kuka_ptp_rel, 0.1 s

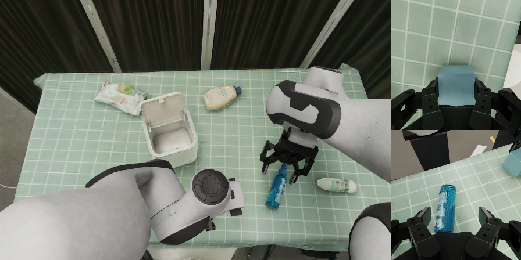R joints -11 22 6 -123 6 106 146, 397 -254 90, -60 19 -78, 32 95 -2, 72. L joints -8 11 -32 -152 17 161 -22, 301 -42 46, -1 0 -100, -98 -19 1, 47. Camera 206 -19 874, 39 2 -92, 4 -100 -1

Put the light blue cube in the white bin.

R: PTP_REL {A1 -0.27, A2 0.70, A3 -0.34, A4 0.57, A5 -0.14, A6 -0.44, A7 0.25}
R: GRIP(72.5)
L: PTP_REL {A1 0.01, A2 0.08, A3 0.03, A4 0.03, A5 -0.05, A6 0.01, A7 0.07}
L: GRIP(6.7)
